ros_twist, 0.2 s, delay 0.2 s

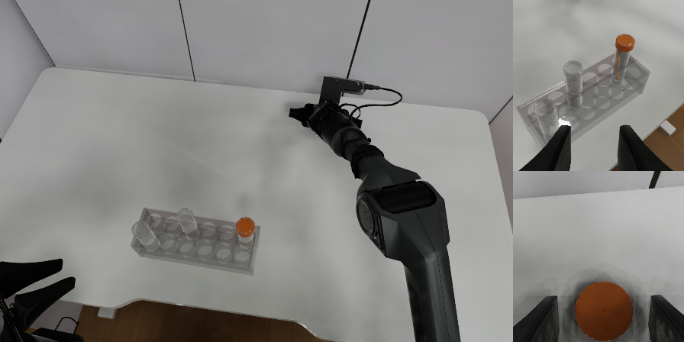R 602 -141 25, 64 -6 -77, -9 -100 1, 51. L 100 218 273, 64 -57 -51, -66 -76 2, 25. Camera 19 -49 749, 49 6 -87, 13 -99 0

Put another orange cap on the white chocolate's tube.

right_twist: {linear: {x: 0.000, y: -0.002, z: 0.003}, angular: {x: 0.00, y: 0.00, z: 0.00}}
right_gripper: {position: 0.052}
left_twist: {linear: {x: 0.000, y: 0.000, z: 0.000}, angular: {x: 0.00, y: 0.00, z: 0.00}}
left_gripper: {position: 0.026}
